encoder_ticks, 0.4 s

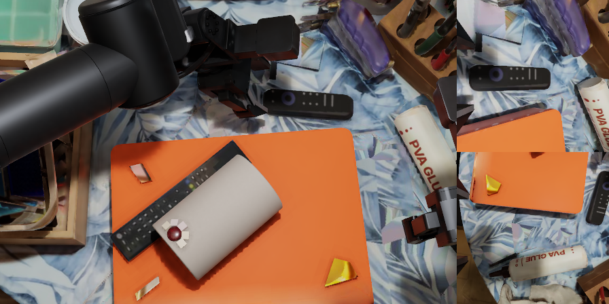R joints -99 -83 111 -139 -158 40 -75, 239 -250 227, 0 0 -100, 13 -99 0, 62. L joints -69 16 -95 -67 31 27 -44, 474 -60 66, -6 -49 -87, -99 12 0, 61. Camera 140 1 998, 25 -1 -97, -5 -100 0
917,1101,3316,472,250,2504,1198,62,1263,2225,967,1281,2401,2357,1550,61

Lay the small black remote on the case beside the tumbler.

916,1101,3315,473,250,2505,1198,62,1281,2209,972,1318,2382,2327,1539,62
